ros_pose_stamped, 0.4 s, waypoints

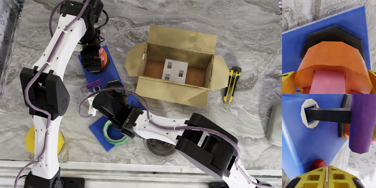R 347 124 72, 83 25 -50, 49 11 86, 0. L 447 197 95, -2 0 -100, 99 14 -2, 80. Camera -3 -5 935, 35 3 -94, 4 -100 -2
right_pose: {position: {x: 0.3474, y: 0.1242, z: 0.0725}, orientation: {x: 0.529, y: 0.687, z: 0.404, w: 0.291}}
right_gripper: {position: 0.0000}
left_pose: {position: {x: 0.4467, y: 0.1973, z: 0.0955}, orientation: {x: -0.657, y: -0.754, z: 0.006, w: 0.009}}
left_gripper: {position: 0.0796}

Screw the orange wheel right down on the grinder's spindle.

right_pose: {position: {x: 0.3455, y: 0.1231, z: 0.0650}, orientation: {x: 0.525, y: 0.697, z: 0.392, w: 0.290}}
left_pose: {position: {x: 0.4480, y: 0.1971, z: 0.0885}, orientation: {x: -0.887, y: -0.462, z: 0.007, w: 0.007}}
left_gripper: {position: 0.0393}
